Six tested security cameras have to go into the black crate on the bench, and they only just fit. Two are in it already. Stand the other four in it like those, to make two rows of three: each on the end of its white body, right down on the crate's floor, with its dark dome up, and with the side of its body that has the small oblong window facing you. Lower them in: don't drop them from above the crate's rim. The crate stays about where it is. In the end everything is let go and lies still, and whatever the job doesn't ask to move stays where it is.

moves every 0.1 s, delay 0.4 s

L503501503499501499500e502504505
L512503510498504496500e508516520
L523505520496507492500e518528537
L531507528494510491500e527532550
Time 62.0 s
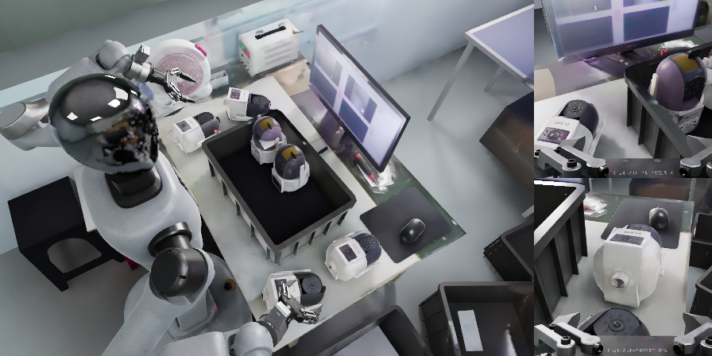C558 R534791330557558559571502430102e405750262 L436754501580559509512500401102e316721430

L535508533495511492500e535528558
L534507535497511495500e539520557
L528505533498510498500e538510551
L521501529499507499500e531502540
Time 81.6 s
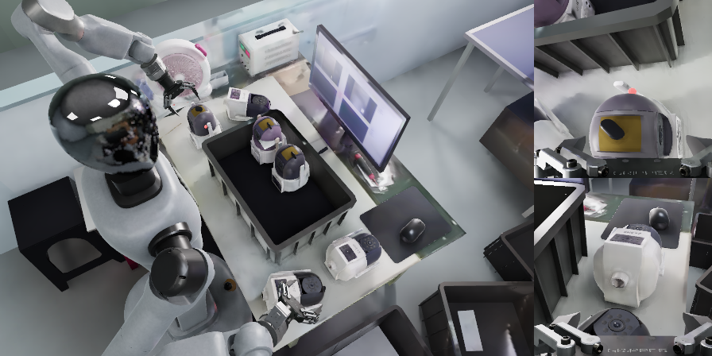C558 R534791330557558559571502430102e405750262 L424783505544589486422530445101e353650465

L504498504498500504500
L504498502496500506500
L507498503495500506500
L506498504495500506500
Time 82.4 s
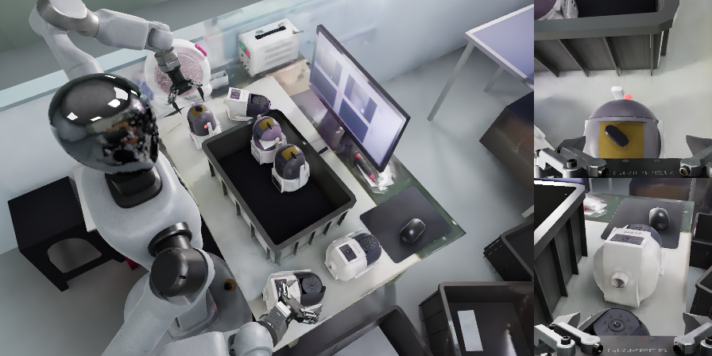C558 R534791330557558559571502430102e405750262 L427783504527592472418507444101e358655473

L504498504e499507504
L501499502e497504501
L502499502
hold
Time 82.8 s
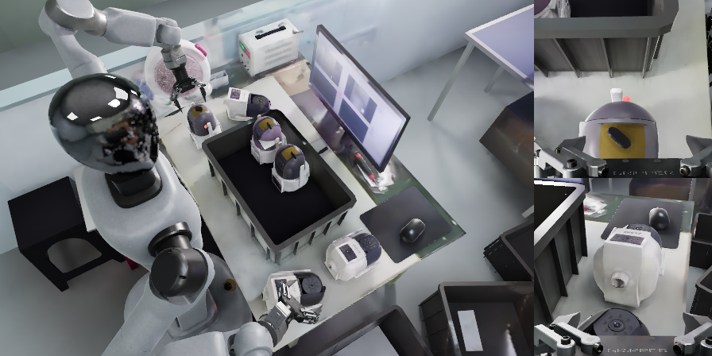C558 R534791330557558559571502430102e405750262 L428782505522592468417500444101e360658477

hold
hold
hold
L502505502501501500500
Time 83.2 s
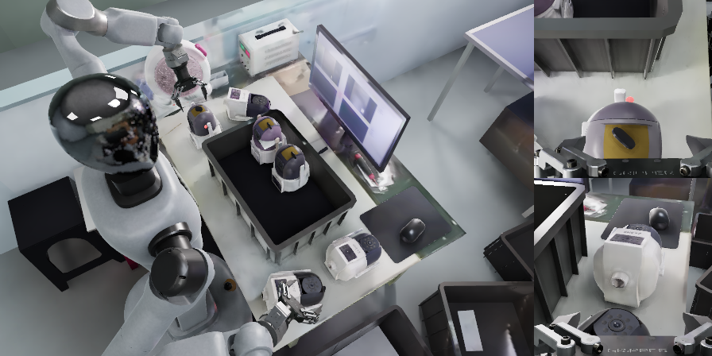C558 R534791330557558559571502430102e405750262 L429782505522592468418500443101e360660478

L503511503
L503514503
L502509503500501501500
L502509503
L502510502
L501512501
L502508501
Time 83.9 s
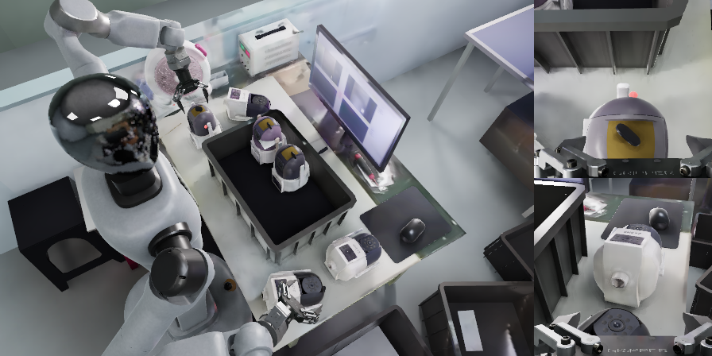C558 R534791330557558559571502430102e405750262 L430787507521593468417500445101e360663480

L502507501
L502508501
L501509500
L501507500
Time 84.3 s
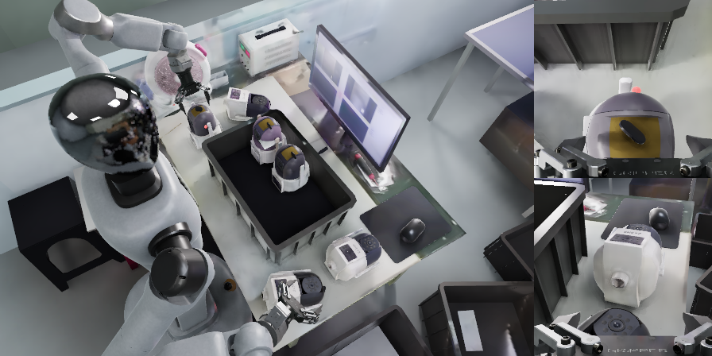C558 R534791330557558559571502430102e405750262 L430791507520593468417499445101e361666482

L501505501
L501505501
L500505500
L500505500
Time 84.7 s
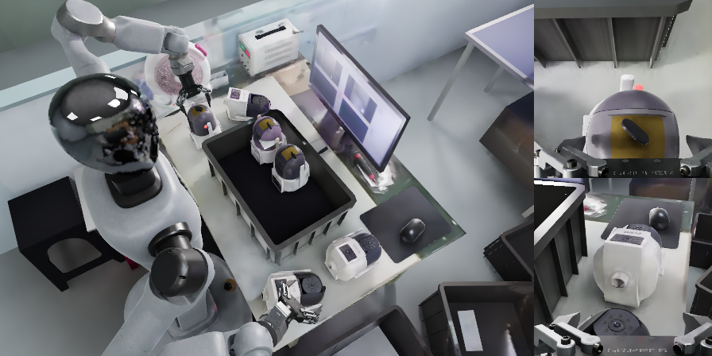C558 R534791330557558559571502430102e405750262 L431794507520593468417499445101e361669483

L500505500
L501506500
L501505500
L500504500
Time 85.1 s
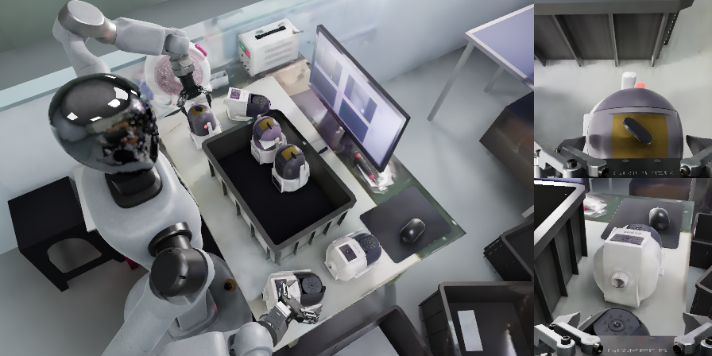C558 R534791330557558559571502430102e405750262 L431795508520593468417500445101e361670484

L500504501
L501505500
L501505500
L500505500
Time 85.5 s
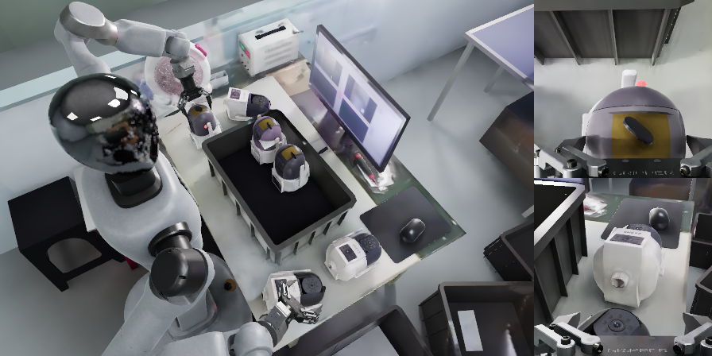C558 R534791330557558559571502430102e405750262 L431797508520593468417500445101e361672484

L500505501
L500504500
L500502500
hold
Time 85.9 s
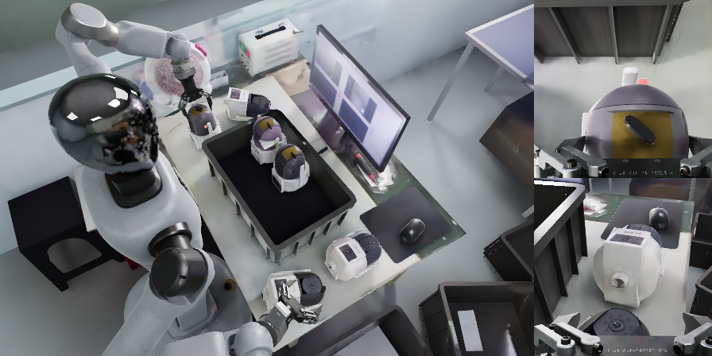C558 R534791330557558559571502430102e405750262 L431799508520593468417500445101e361673485

hold
hold
L500501499499500500460
L500501499499500500460
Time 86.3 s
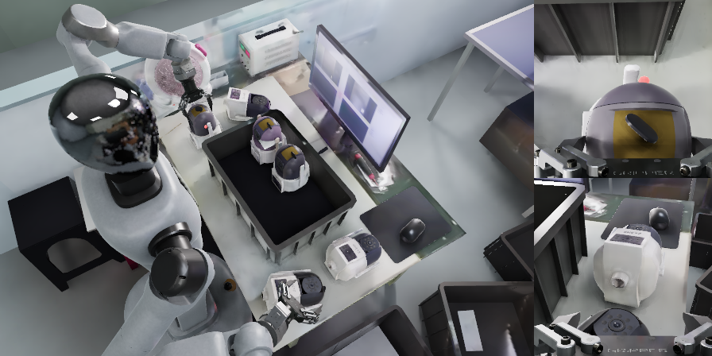C558 R534791330557558559571502430102e405750262 L431800508521593468417500445101e361674485

L499501500500500500460
L499501499500500500460
L499501499500500500460
L500500499
L500500500
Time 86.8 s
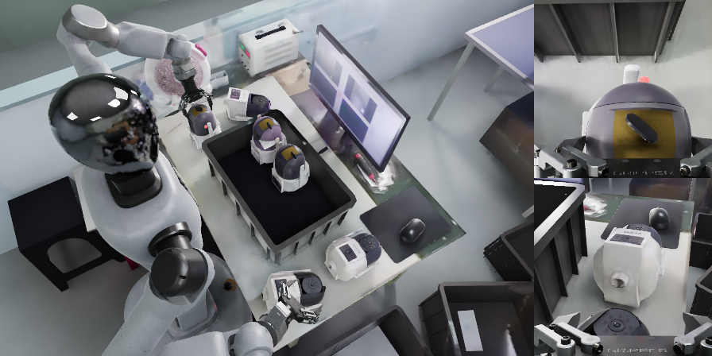C558 R534791330557558559571502430102e405750262 L432800508520593468417499445101e361674485

L499501500
L500501499
L500487499
L500473500
L502456502
L504449502
L505445497
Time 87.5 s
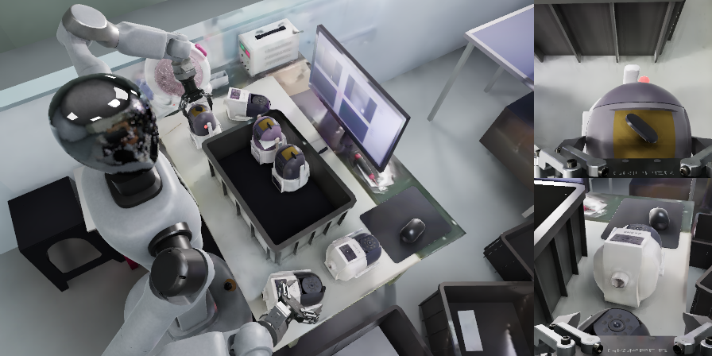C558 R534791330557558559571502430102e405750262 L431799507520593468417499444101e361672484

L508444492
L516446484
L520450477
L524454470
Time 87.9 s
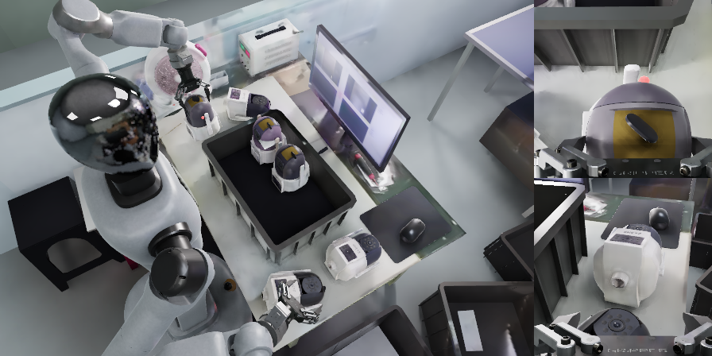C558 R534791330557558559571502430102e405750262 L431781507520593468417498444101e361662479

L524457468
L526459465500502499490
L526460464
L526461464e508475480
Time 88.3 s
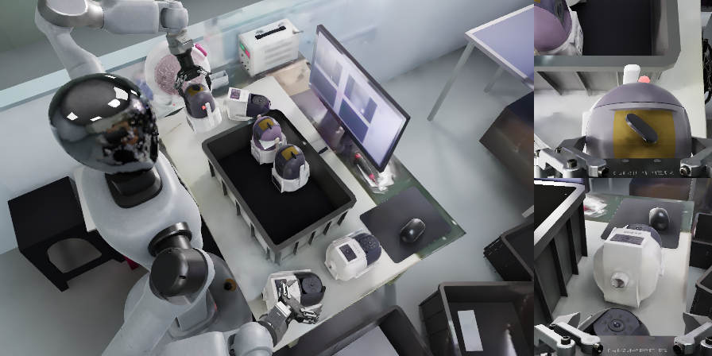C558 R534791330557558559571502430102e405750262 L437761499520593468417499444101e360651471

L526462464e511474478
L523468468
L519473471
L511484484
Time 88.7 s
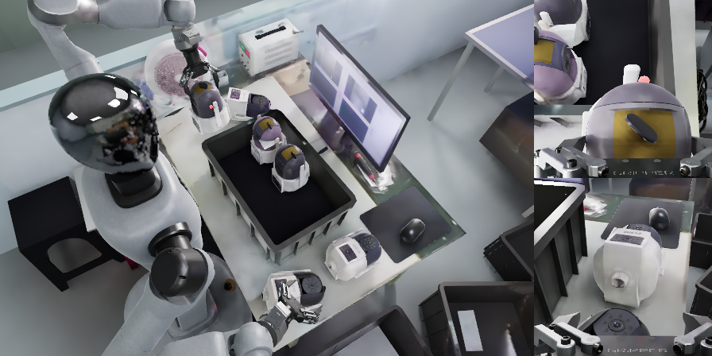C558 R534791330557558559571502430102e405750262 L448745484520592467417499445101e361643465

L504493495
L500498500
L501497500
L501497500
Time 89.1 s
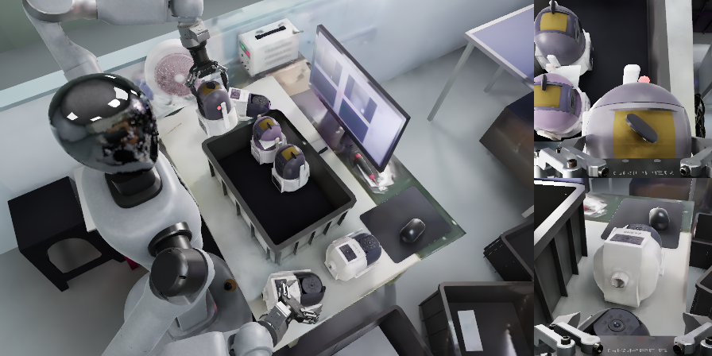C558 R534791330557558559571502430102e405750262 L455735474520592468416499445101e364637459

L501497500
L502497500
L502498500
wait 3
L508498495501500499490e503497498
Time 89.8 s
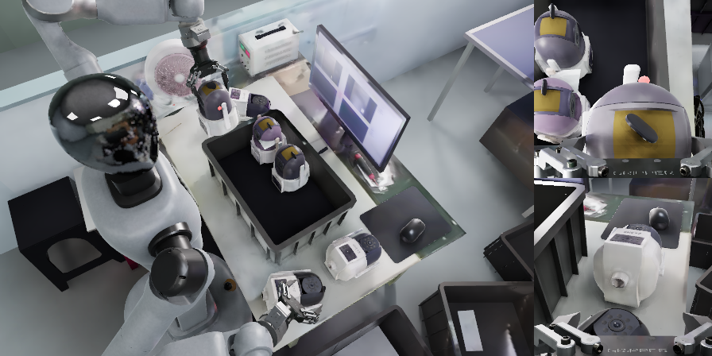C558 R534791330557558559571502430102e405750262 L455734474520592468416499445101e365636459

L527495480501500497490e515488494
L548496459501500496490e531478489
L559503440e546474486
L557514425e556474485
L546526418500502502490e559479484
L529534420499503504490e557485484
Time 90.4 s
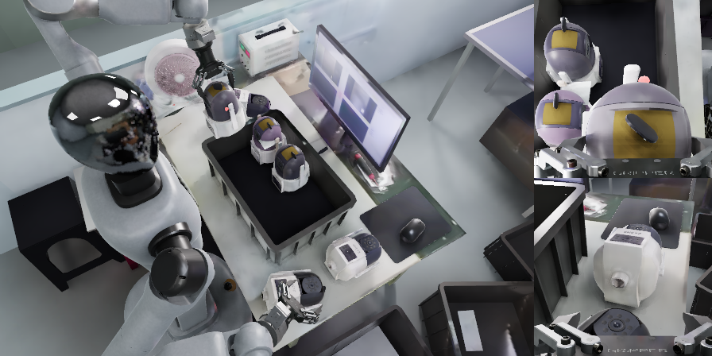C558 R534791330557558559571502430102e405750262 L468732466525592469417504444101e372632456

L513534434499503505490e548491488
L502524459500502505490e530496493
L498511484e512499498
L499503498
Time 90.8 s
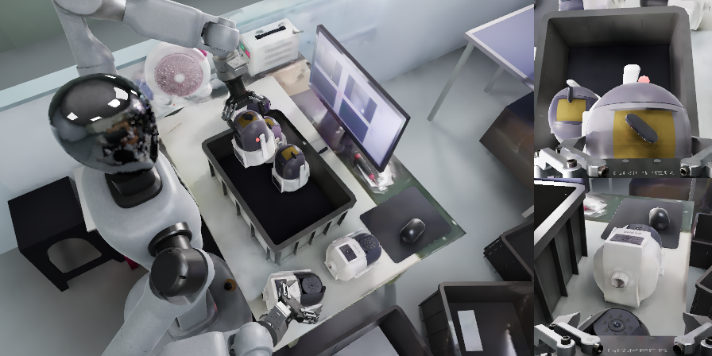C558 R534791330557558559571502430102e405750262 L489739434524592469417503445101e392623450

hold
hold
hold
L500507501
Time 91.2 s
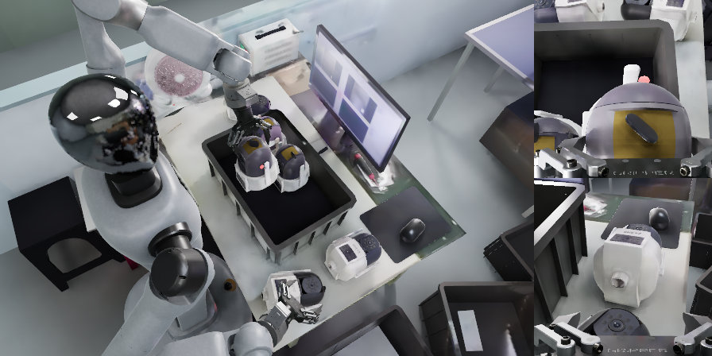C558 R534791330557558559571502430102e405750262 L490745424520593468416500446101e402621448

L500513502
L499515501499499500490
L499515500
L499514500
L499514499
L499514499
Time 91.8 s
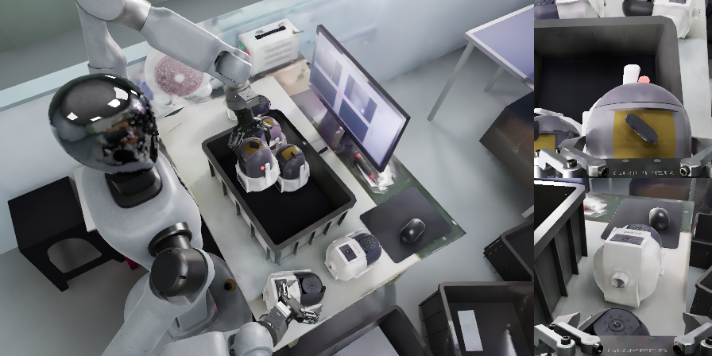C558 R534791330557558559571502430102e405750262 L490749425520593469416500445101e404622449

L499515499
L499516500
L498516499
L498512499
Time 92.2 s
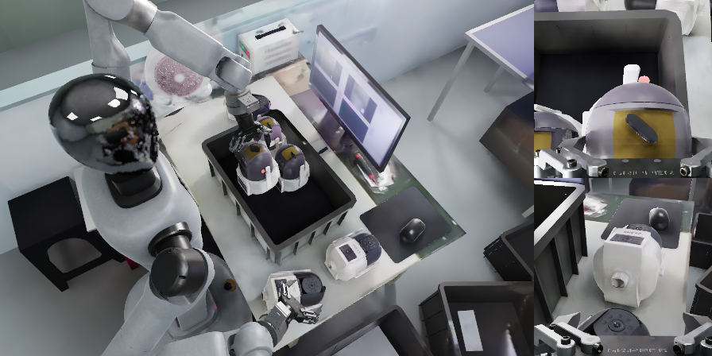C558 R534791330557558559571502430102e405750262 L491755425521593468416500445101e408624451

L498512499
L499514500
L498516499
L498515499
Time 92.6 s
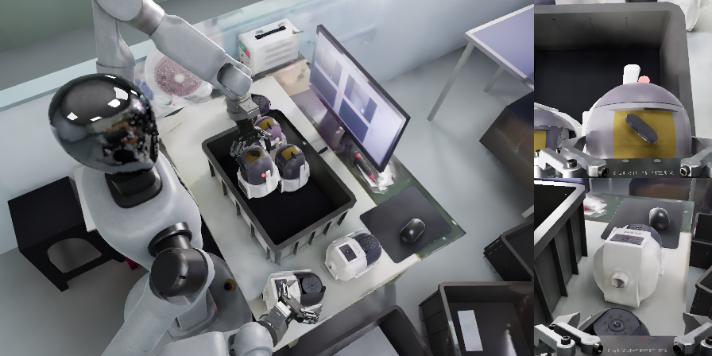C558 R534791330557558559571502430102e405750262 L490760425520593468416500445101e412625453

L498515499
L498513499
L498513498
L499514499
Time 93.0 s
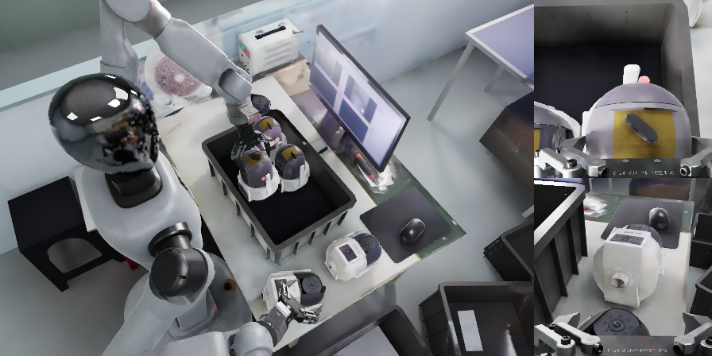C558 R534791330557558559571502430102e405750262 L491766425521593468417500445101e416627455

L498514499e508508509
L498513499e507508509
L499511498
L499510497
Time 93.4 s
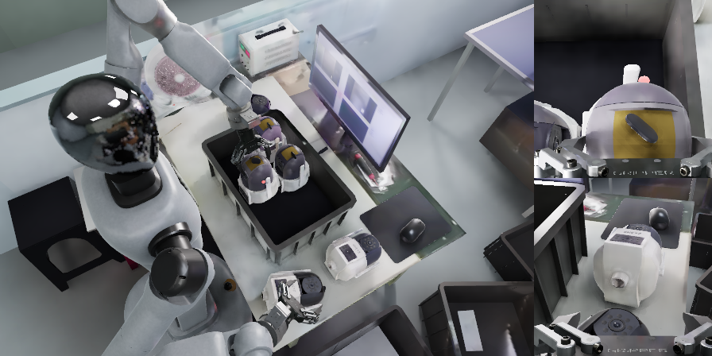C558 R534791330557558559571502430102e405750262 L491771425521593468417500445101e420629457

L499508497
L499505498
L499505498
L500506498
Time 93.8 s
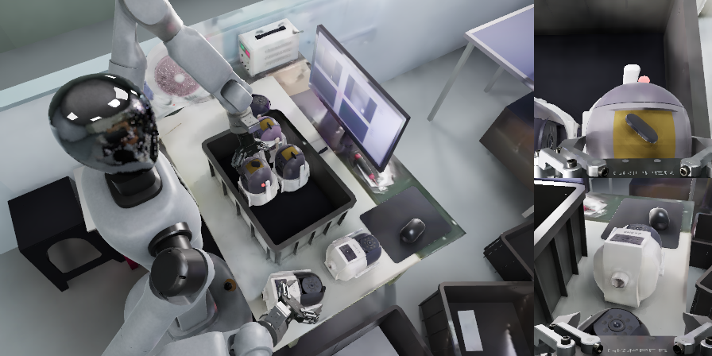C558 R534791330557558559571502430102e405750262 L490776425520593469417500445101e423632459

L499507499
L500506499
L500505499
L500505499
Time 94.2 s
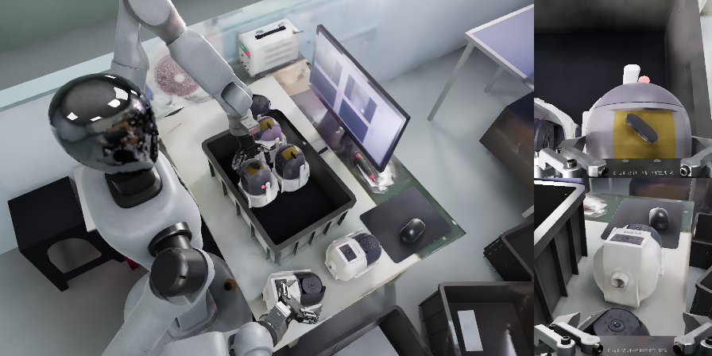C558 R534791330557558559571502430102e405750262 L490778425520593468417499445101e425633460

L500505499
L500505499
L500505500
L500505500
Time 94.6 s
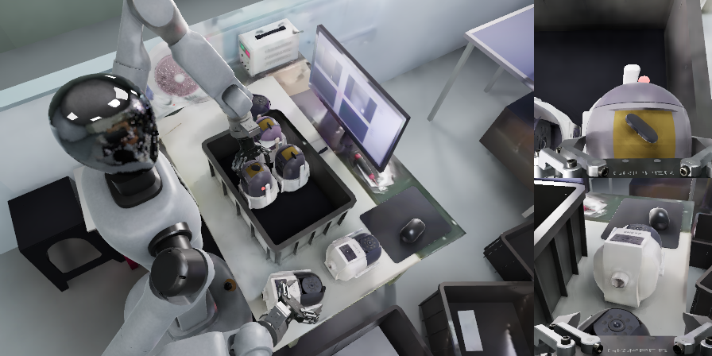C558 R534791330557558559571502430102e405750262 L490781425520593468417499445101e426634461

L500505499
L499505499
L499505499
L499505499
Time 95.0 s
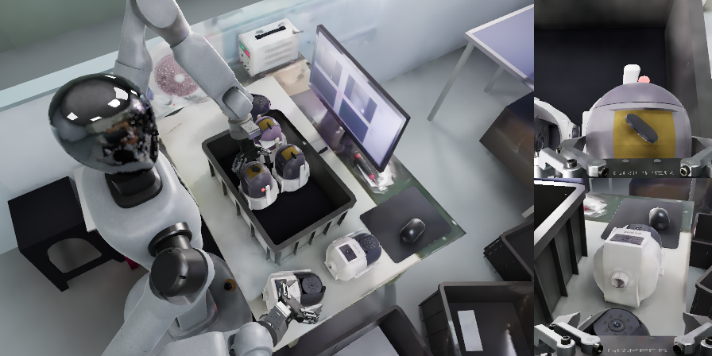C558 R534791330557558559571502430102e405750262 L490783425520593468417499445101e428635461

L499504499
hold
hold
hold
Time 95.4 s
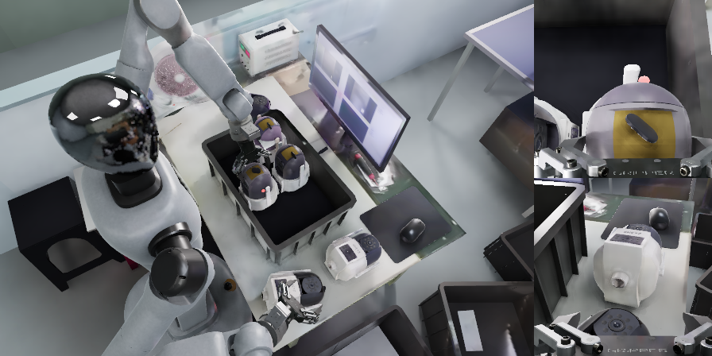C558 R534791330557558559571502430102e405750262 L490785425520593468417499445101e429636462

hold
hold
hold
L500500500501500500514
hold
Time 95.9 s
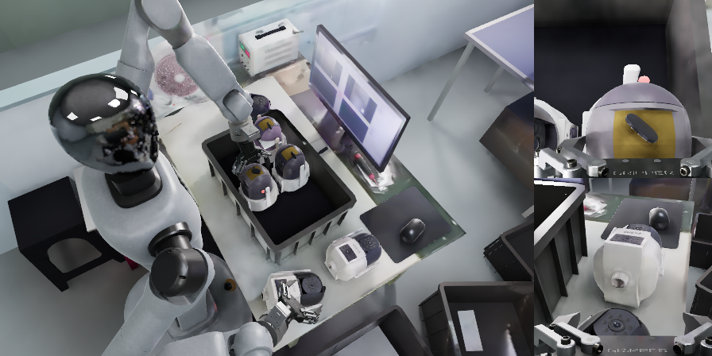C558 R534791330557558559571502430102e405750262 L490785424520593468416499445101e430636462

hold
hold
hold
L498487499
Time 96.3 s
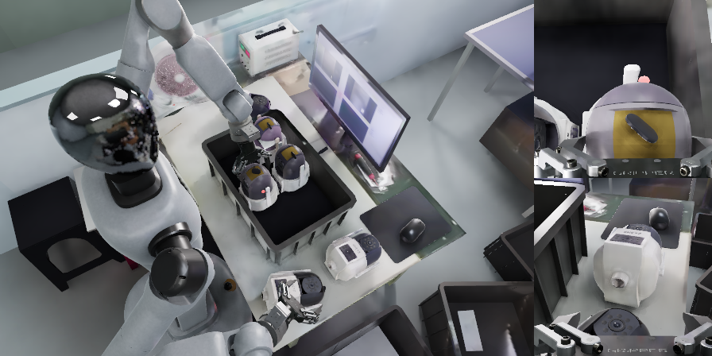C558 R534791330557558559571502430102e405750262 L491785425521593469416500445101e430636462

L496474499
L497467498
L496468498
L498468499502505501500
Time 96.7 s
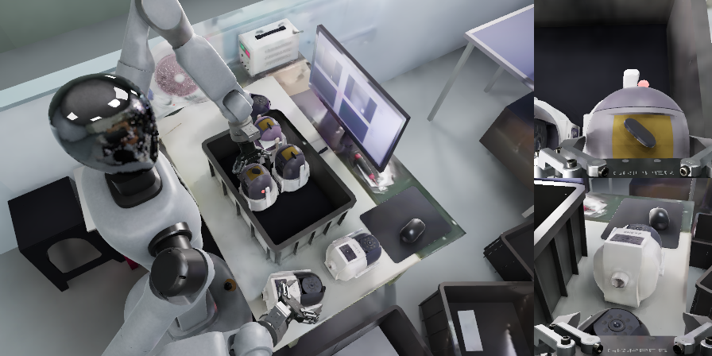C558 R534791330557558559571502430102e405750262 L490783424520593469416500445101e427634460

L499469500504509503500
L502468510507513503500
L501467518508515504500
L501468526508515504500e490495495
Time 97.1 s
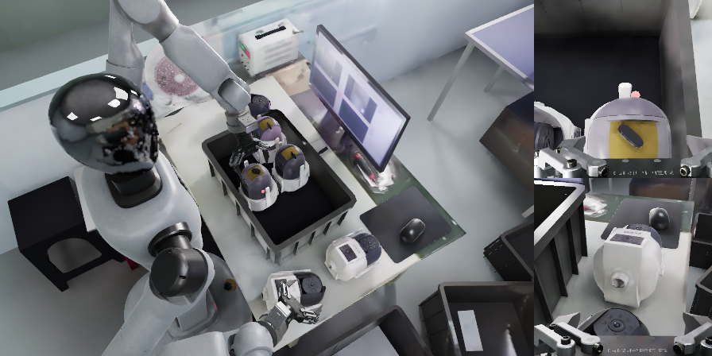C558 R534791330557558559571502430102e405750262 L488770423518593468415499448102e419628456

L501469531508516503500e490498500
L501472530506513502500
L501475528506511502500
L501487517504506501500
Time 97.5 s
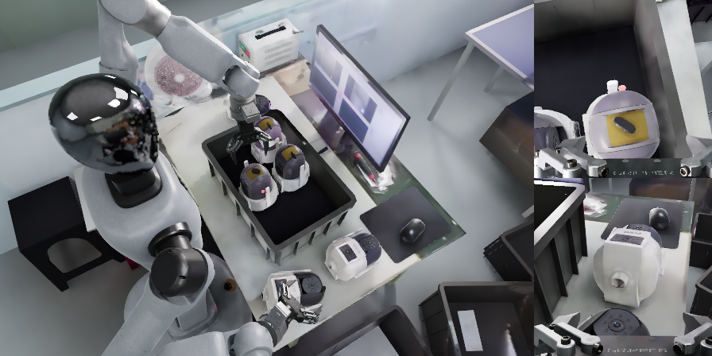C558 R534791330557558559571502430102e405750262 L486757429504597476405496468102e414624450

L503496506e499501503
Le500502505
hold
L504501505e503503505
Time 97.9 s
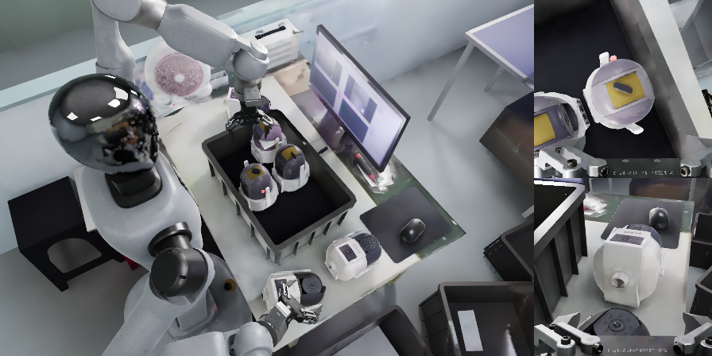C558 R534791330557558559571502430102e405750262 L486748439498599483402495483102e412623449

L515504519500503498500e507509514
L528509539500506494500e511517526
L534516561500507493500e513525536
L532525581501507494500e515534543
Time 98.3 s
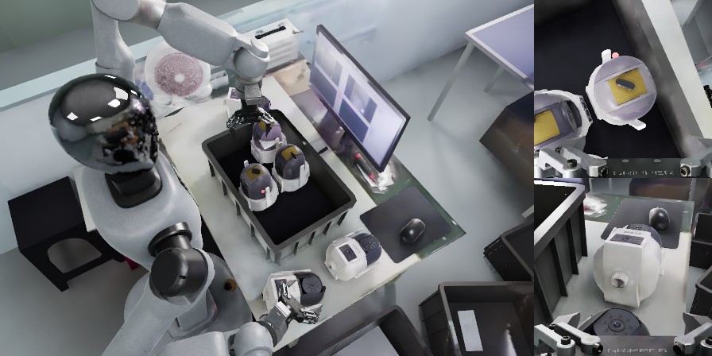C558 R534791330557558559571502430102e405750262 L486748440498599484402495483102e412625452

L522535599503507495500e514542546
L505545611505507498500e510547546
L482553617506505503500e507550543
L461556615507504506500e502550537
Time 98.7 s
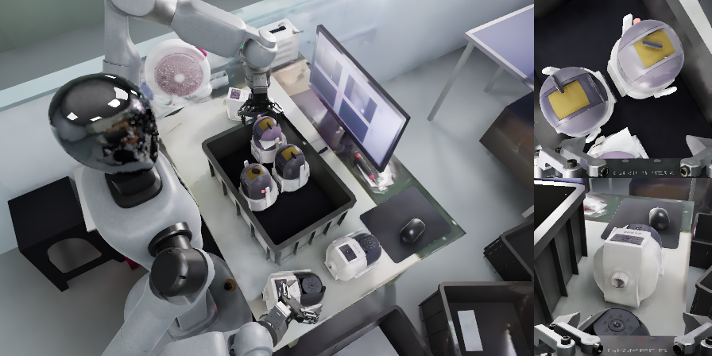C558 R534791330557558559571502430102e405750262 L497755463504599485400503496102e417634464

L444553606507503509500e497546531
L437545587506502510500e495539524
L444533565505501509500e494529517
L464519538503500506500e496518510
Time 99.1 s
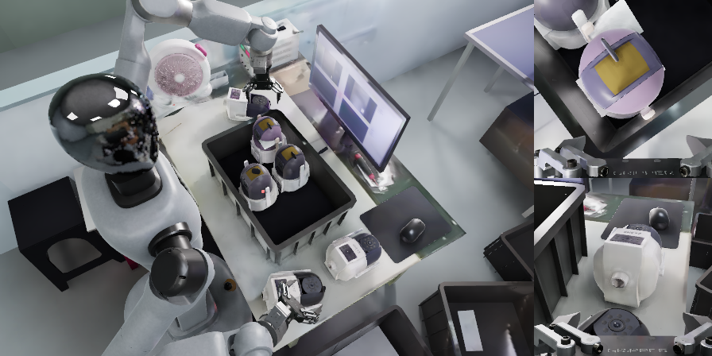C558 R534791330557558559571502430102e405750262 L491776509499600493400500508102e420653481

L486507515e499507504
L498500504
hold
hold
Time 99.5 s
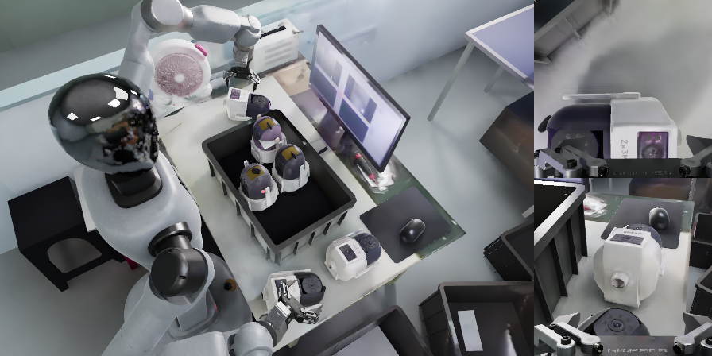C558 R534791330557558559571502430102e405750262 L468790536486599500401487510102e418665489

hold
L498506501
L497512501
L497514500
L497512501
L498511502e496510505
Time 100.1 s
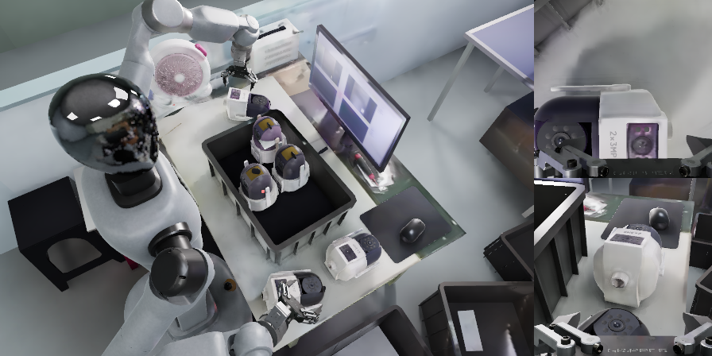C558 R534791330557558559571502430102e405750262 L468791537486599500401486510102e418667490

L499507501e495509505
L500506500
L500507500
L498508501
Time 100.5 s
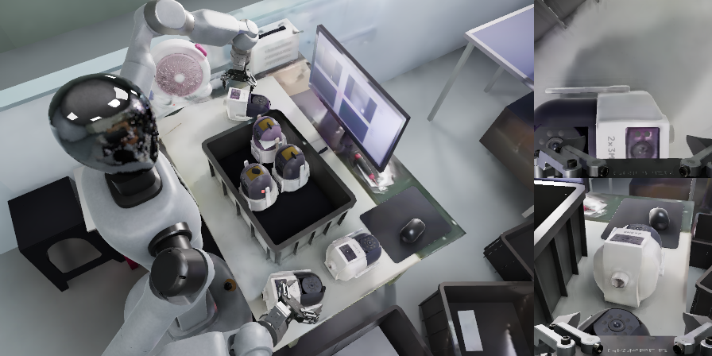C558 R534791330557558559571502430102e405750262 L467796538486599500402486510102e419669490

L499507501
L499507501
L499506501e496508504
L500505500e495508504
